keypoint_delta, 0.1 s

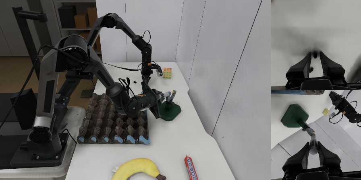R 110 451 619, 63 31 71, -37 -68 63, 24. L 68 585 954, 0 100 1, 1 1 -100, 27. Camera 598, 0 56 83, 100 0 0

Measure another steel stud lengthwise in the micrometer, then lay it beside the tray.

R500500500497495505503505495 L500500500500500526500500473
